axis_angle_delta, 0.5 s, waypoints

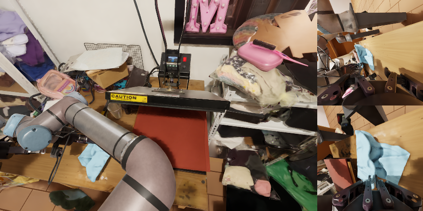R 346 366 91, 22 -54 -81, 19 84 -50, 14. L 283 610 86, 22 -89 -39, 27 44 -86, 74. Camera 73 1 752, 61 11 -78, 11 -99 -5

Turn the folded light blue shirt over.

right position: 0.0 -0.4 0.4; rotation: 0.15 -0.14 0.98 0.7; gripper: 0.0
left position: 0.0 0.0 0.0; rotation: -0.93 -0.36 0.12 0.1; gripper: 7.4
